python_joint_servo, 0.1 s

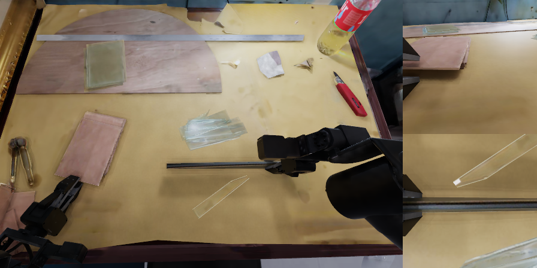R joints 8 -43 30 -131 44 47 80, 259 -178 36, 0 26 -97, 100 0 0, 18. L joints 12 87 -70 -117 -18 28 51, 216 366 22, 87 -23 -44, -43 11 -90, 21. Camera 160 30 572, 33 -3 -94, -2 -100 2
right.servo_j([0.134, -0.751, 0.526, -2.293, 0.772, 0.817, 1.403])
right.gripper.move(0.018)
left.servo_j([0.205, 1.520, -1.221, -2.033, -0.321, 0.481, 0.890])
left.gripper.move(0.021)

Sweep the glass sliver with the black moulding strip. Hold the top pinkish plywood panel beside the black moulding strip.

right.gripper.move(0.000)
left.servo_j([0.187, 1.509, -1.206, -2.034, -0.327, 0.483, 0.856])
left.gripper.move(0.020)
